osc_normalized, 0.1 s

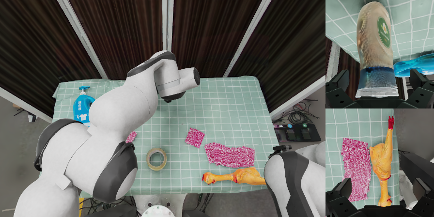R 288 -410 238, 0 0 -100, -100 -5 0, 85. L 649 125 125, 13 77 -62, -98 19 3, 85. Camera 198 -37 890, 42 5 -90, 8 -100 -2

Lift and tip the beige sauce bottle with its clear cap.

[0.000, 0.000, 0.000, 0.000, 0.000, 0.000, -1.00, 0.000, 0.000, 0.000, -0.006, -0.004, 0.006, -0.99]
